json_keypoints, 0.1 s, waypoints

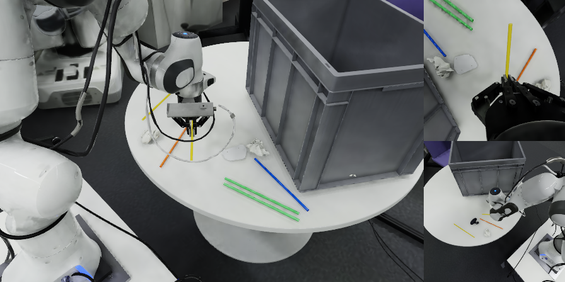R 503 120 87, 0 0 -100, -72 69 0, 6. Camera 1 -480 773, 52 52 -68, 70 -71 -1
{"arm": {"points": [502.7, 120.4, 206.7, 512.3, 111.3, 86.7, 493.2, 129.6, 86.7]}}

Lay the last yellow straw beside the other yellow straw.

{"arm": {"points": [516.0, 159.9, 206.4, 525.2, 150.6, 86.5, 506.3, 168.3, 86.4]}}
